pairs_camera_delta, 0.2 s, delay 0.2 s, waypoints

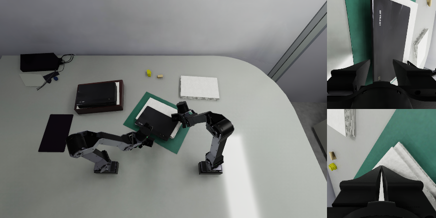R 106 24 1129, -14 -16 98, 14 97 18, 0. L -81 133 1039, 37 -20 91, 32 -89 -33, 50. Camera 1028, 1 -50 -86

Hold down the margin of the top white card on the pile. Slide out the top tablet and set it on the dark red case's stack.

R: position x=+1 y=+3 z=+1 rotation rx=-1.5 ry=+0.8 rz=-0.4 grip=+1 | L: position x=+7 y=-2 z=+31 rotation rx=+3.9 ry=+0.9 rz=+0.6 grip=-14
